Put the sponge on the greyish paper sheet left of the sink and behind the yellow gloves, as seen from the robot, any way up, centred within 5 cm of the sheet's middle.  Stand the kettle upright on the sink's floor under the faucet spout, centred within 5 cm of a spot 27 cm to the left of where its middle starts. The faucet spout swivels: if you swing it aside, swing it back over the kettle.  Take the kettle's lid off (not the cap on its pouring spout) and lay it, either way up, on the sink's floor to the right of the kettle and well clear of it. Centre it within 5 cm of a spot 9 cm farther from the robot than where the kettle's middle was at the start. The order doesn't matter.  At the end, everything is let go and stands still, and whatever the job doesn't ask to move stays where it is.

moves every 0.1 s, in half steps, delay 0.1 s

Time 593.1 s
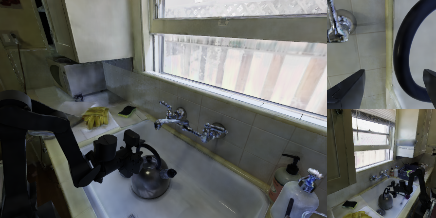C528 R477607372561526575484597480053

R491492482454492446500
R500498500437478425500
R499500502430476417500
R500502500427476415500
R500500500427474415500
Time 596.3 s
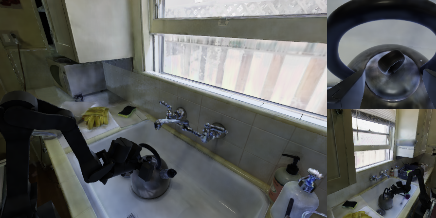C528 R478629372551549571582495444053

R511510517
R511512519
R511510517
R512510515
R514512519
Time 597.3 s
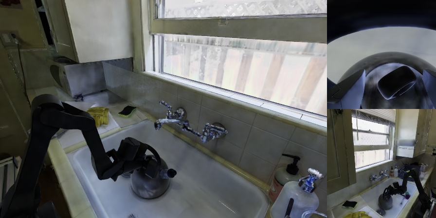C528 R483634379551548572583494445046

R500500500498500499461
R501500498500502500472
R501500498500500500473
R500500500500500500473
R500490500
R497480501
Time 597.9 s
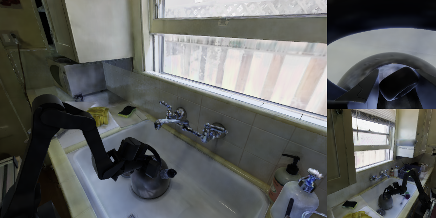C528 R483634380550548572583494445028

R490466493
R486460486
R473458465
R466456451
R485452440499506502490
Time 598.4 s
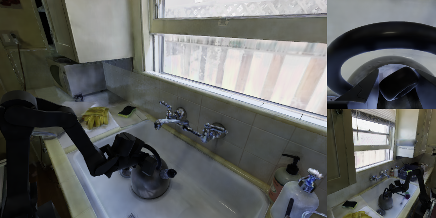C528 R479625375551548571583494445028

R509446436498512503490
R541440431495520504490
R559436429494524506490
R569432428494526506490
R569432428494528506490
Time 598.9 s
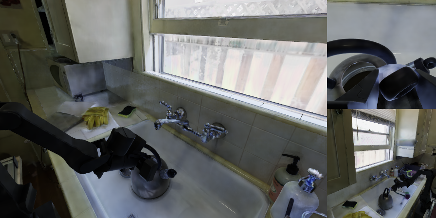C528 R486611358559553561574495433028

R569432428494528506490
R569432428496528507490
R570432427495528504490
R570434427494526506490
R543460457496516502490
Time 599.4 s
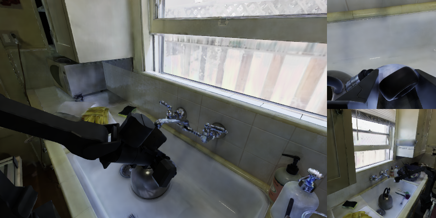C528 R503595340569559543556495417028

R513486487
hold
hold
hold
R507500500
R518506502
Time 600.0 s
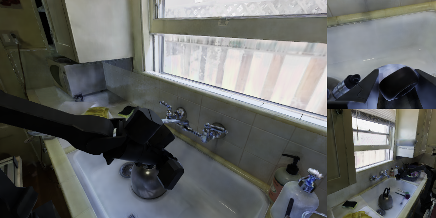C528 R507592337570560539552494415028

R536516507501500498490
R553526511502500497490
R566540513503502495490
R577550515503502495490
R583562517503502495490
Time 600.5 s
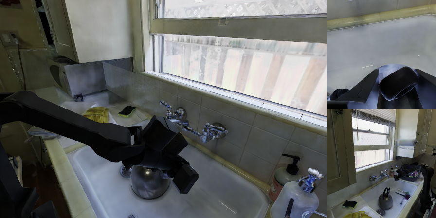C528 R519599339571558539552494415028

R585576513503502495490
R583590512503500495490
R579600512504502493490
R570608510504502493490
R559612508503502495490
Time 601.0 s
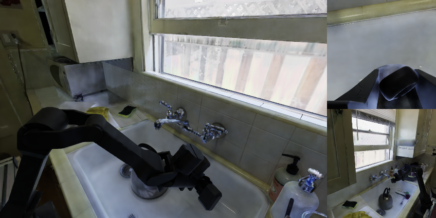C528 R539621342574554539550494414028

R547612505503500495490
R535610502503500495490
R527602499503502495490
R517588499503502495490
R510572499
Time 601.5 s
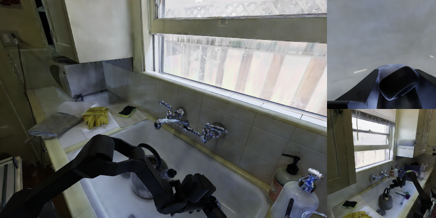C528 R548649342577550539549494413028

R506554499
R503532499501500498490
R502512501
hold
hold
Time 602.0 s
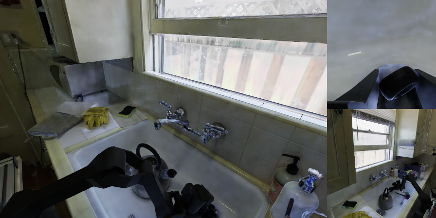C528 R549659342578549540548494413028

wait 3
R501508498
R500518500
R500516500
R500512500
R500508500
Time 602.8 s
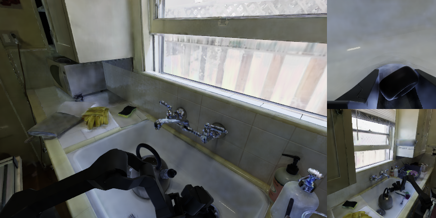C528 R549662342578549540548494413028

R502506501
R500504500500500500527
R502500501501500498527
R498502499500500500525
R498500499500500500505
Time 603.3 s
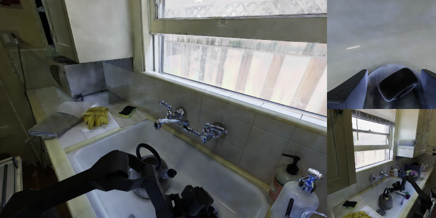C528 R549663342578548540548494413052

hold
hold
hold
R491486496
R483470493
R477448477500500500531
